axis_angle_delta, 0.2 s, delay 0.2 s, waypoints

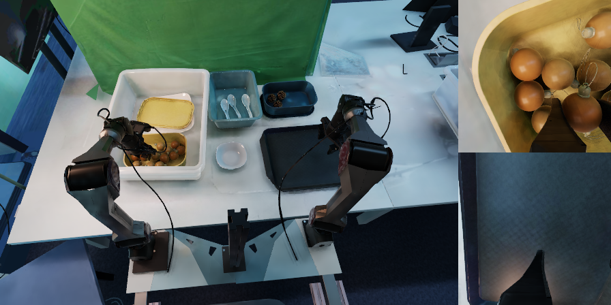R 296 -392 102, -2 0 -100, -98 -20 1, 68. L 320 318 66, 10 -5 -99, -33 -94 2, 36. Camera -179 15 893, 51 -3 -86, -7 -100 -1

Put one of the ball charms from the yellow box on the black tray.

right position: 0.0 0.0 0.0; rotation: 0.48 0.13 -0.87 0.4; gripper: 6.8
left position: 0.6 -5.1 10.0; rotation: -0.25 -0.41 -0.88 14.9; gripper: 2.5
